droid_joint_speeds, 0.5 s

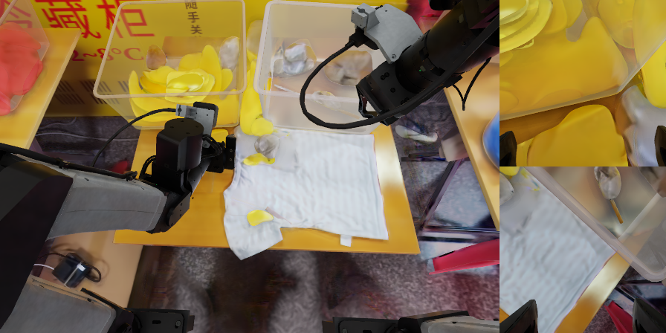R joints 10 89 90 -71 0 -28, 337 -172 220, 34 6 -94, 59 -79 17, 64. L joints -22 97 26 40 -11 -7, 377 116 44, 85 -14 -51, -15 -99 1, 90. Camera 48 9 551, 45 3 -89, 4 -100 -2

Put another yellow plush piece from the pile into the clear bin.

[0.00, 0.00, 0.00, 0.00, 0.00, 0.00, 0.34, -0.01, 0.01, -0.01, 0.04, -0.02, 0.00, 0.07]
